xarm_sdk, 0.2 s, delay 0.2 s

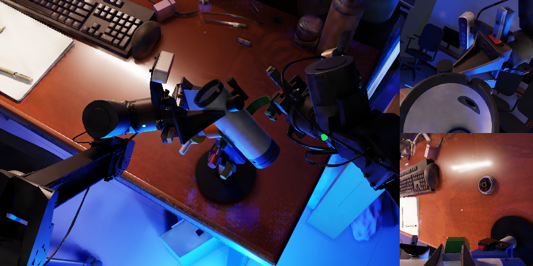R 396 -111 275, 68 31 -66, -37 -64 -68, 16. L 389 -8 269, 4 -97 22, -90 6 42, 56. Camera 2 -4 879, 48 4 -88, 2 -100 -3
right.set_servo_cartesian([396.1, -111.1, 275.4, -134.3, -18.9, -48.1])
right.set_gripper_position(154)
left.set_servo_cartesian([389.2, -7.8, 269.3, 62.3, -61.5, 26.9])
left.set_gripper_position(540)

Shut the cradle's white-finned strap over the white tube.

right.set_servo_cartesian([371.8, -100.9, 277.8, -130.2, -26.8, -58.2])
right.set_gripper_position(115)
left.set_servo_cartesian([389.4, -7.8, 269.3, 62.3, -61.5, 27.0])
left.set_gripper_position(150)
